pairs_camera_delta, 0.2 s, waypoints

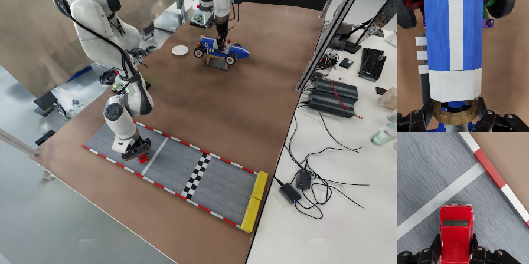R -299 114 941, 2 55 84, -89 39 -23, 45. L 168 -621 1264, 12 43 90, 41 -85 35, 63. Camera 869, -2 -56 -83

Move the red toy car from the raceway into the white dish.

R: position x=+0 y=+0 z=+0 rotation rx=-0.4 ry=+0.1 rz=+0.1 grip=-40 | L: position x=+0 y=+2 z=+0 rotation rx=+5.8 ry=+0.2 rz=-0.8 grip=-39
